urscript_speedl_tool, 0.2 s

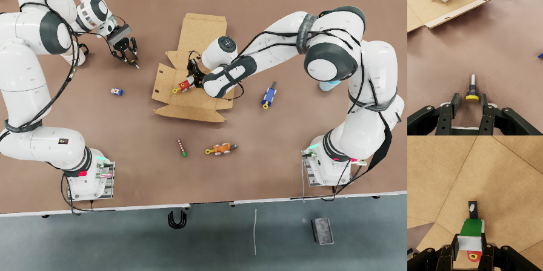R -75 1076 622, -42 90 12, 42 31 -86, 38. L -377 1124 767, 39 82 -42, -73 0 -68, 40. Camera 1139, -1 95 31, 100 1 0

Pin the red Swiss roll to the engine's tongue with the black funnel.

speedl(in_tool([-0.002, 0.008, 0.007, 0.37, -0.01, 0.58]), a=5) # right
rq_move(255) # right
speedl(in_tool([0.000, 0.002, -0.002, 0.00, 0.00, 0.00]), a=5) # left
rq_move(140) # left
